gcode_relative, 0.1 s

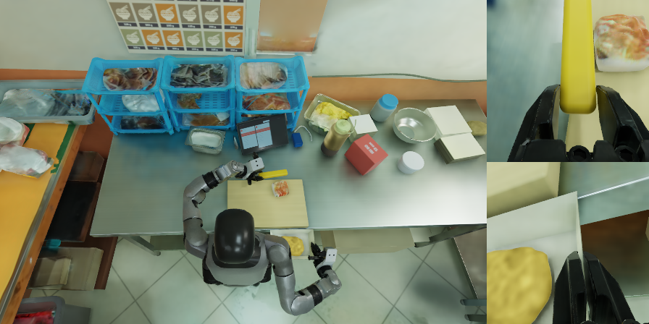R 54 -323 -9, 89 21 -41, 8 -95 -31, 2. L 324 -101 89, 14 -74 -66, -98 -18 0, 27. Camera -166 -6 1124, 47 -1 -88, 2 -100 2

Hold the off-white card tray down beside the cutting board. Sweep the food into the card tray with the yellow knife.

T1 G91 G1 X0.0 Y0.0 Z0.0 A0.0 B0.0 C0.0 S0.0
T2 G91 G1 X-0.6 Y0.0 Z-3.3 A0.0 B0.0 C0.0 S0.0
